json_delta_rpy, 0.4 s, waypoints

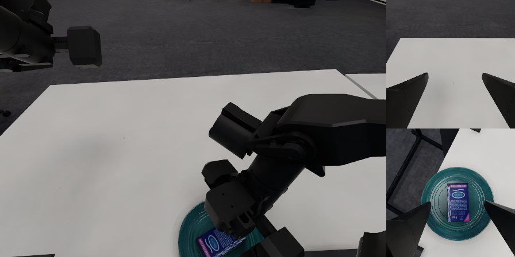R 92 -42 86, -19 38 -90, 90 44 0, 86. L 354 253 301, 77 0 -64, 0 -100 -1, 86. Camera -32 8 460, 73 0 -69, -4 -100 -4

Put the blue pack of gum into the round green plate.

{"done": true}
